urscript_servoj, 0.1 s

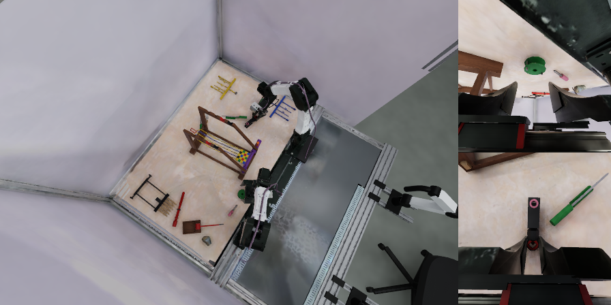R joints -21 109 59 -49 -51 -102, 307 -300 19, 18 77 -61, 97 -23 0, 25. L joints -73 81 45 -58 -13 73, 123 146 61, 18 12 -98, -55 84 0, 72. Camera 128 300 1298, 15 -24 -96, -84 -54 1
servoj([-0.3656, 1.8952, 1.0298, -0.8528, -0.8956, -1.7812]) # right
rq_move(184) # right
servoj([-1.2819, 1.4199, 0.7935, -1.0088, -0.2203, 1.2673]) # left
rq_move(49) # left

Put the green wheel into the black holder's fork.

servoj([-0.3767, 1.8957, 1.0289, -0.8608, -0.8882, -1.7869]) # right
rq_move(255) # right
rq_move(50) # left
